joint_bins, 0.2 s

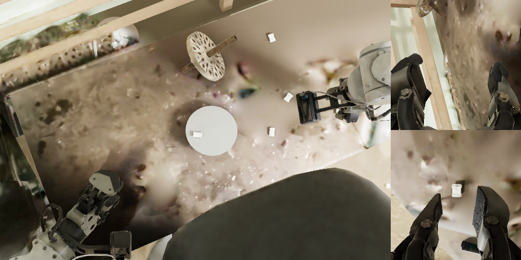R joints 14 -4 -30 -118 -31 -36 64, 283 -379 54, 0 1 -100, 97 -26 0, 38. L joints 107 -8 -68 -125 123 7 13, 295 165 127, 46 -78 -43, -39 26 -89, 74. Camera 193 21 981, 17 -7 -98, -37 -93 0

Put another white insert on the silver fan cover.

125 132 126 135 117 121 117 82 128 128 128 128 128 128 128 157
